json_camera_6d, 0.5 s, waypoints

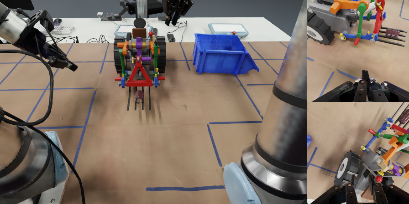R 71 -322 715, -28 65 71, -81 24 -54, 31. L -280 -122 621, 55 41 73, 42 62 -67, 0. Camera 562, 1 -71 -70
{"right": {"position": [0.071, -0.322, 0.715], "rotation": [0.523, 0.719, -0.457, -0.806, 0.244, -0.540], "gripper": 0.031}, "left": {"position": [-0.280, -0.122, 0.621], "rotation": [0.725, -0.668, -0.167, 0.417, 0.619, -0.665], "gripper": 0.000}}

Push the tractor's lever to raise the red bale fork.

{"right": {"position": [0.141, -0.258, 0.723], "rotation": [-0.453, 0.553, -0.699, -0.794, -0.607, 0.034], "gripper": 0.030}, "left": {"position": [-0.280, -0.122, 0.621], "rotation": [0.724, -0.669, -0.168, 0.417, 0.619, -0.665], "gripper": 0.000}}
